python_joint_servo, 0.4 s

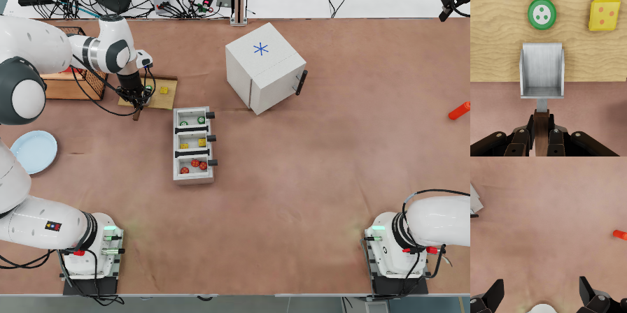R joints 1 -12 -2 -99 0 85 -5, 474 -533 502, -4 0 -100, 7 -100 0, 89. L joints -13 23 -1 -120 -1 126 -7, 481 410 66, -30 4 -95, -10 -99 -1, 19. Camera -90 27 1044, 34 0 -94, 0 -100 0
right.servo_j([0.018, -0.202, -0.043, -1.722, 0.001, 1.480, -0.086])
right.gripper.move(0.089)
left.servo_j([-0.219, 0.397, -0.026, -2.099, -0.012, 2.194, -0.127])
left.gripper.move(0.019)

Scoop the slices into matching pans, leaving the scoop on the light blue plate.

left.servo_j([-0.213, 0.396, -0.036, -2.102, -0.008, 2.196, -0.139])
left.gripper.move(0.000)
